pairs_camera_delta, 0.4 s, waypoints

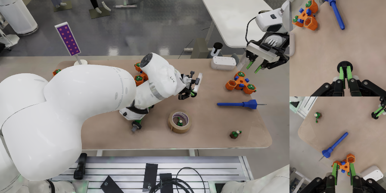R 426 -113 594, 1 56 83, -67 -61 42, 28. L 242 -19 787, 70 34 63, -27 94 -22, 8. Camera 721, -2 -56 -83

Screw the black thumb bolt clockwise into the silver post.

R: position x=+0 y=+0 z=+0 grip=+1 | L: position x=-58 y=-2 z=-29 rotation rx=-22.4 ry=-12.9 rz=-13.6 grip=-8
